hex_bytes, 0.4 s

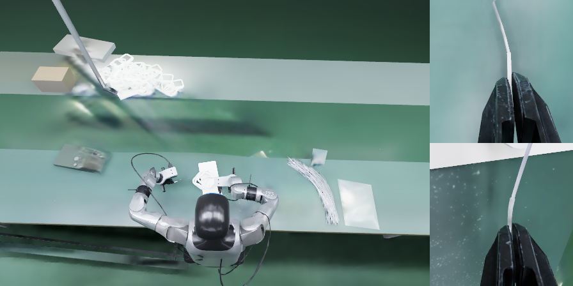R 93 1150 466, -11 88 47, -7 -48 88, 0. L -213 1159 448, 46 87 15, 35 -2 -94, 0. Camera 1191, 1 86 51, 100 -1 0

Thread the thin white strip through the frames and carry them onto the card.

7FD7D88438038067F7FFF7CC7FE84E8167D9814FFF
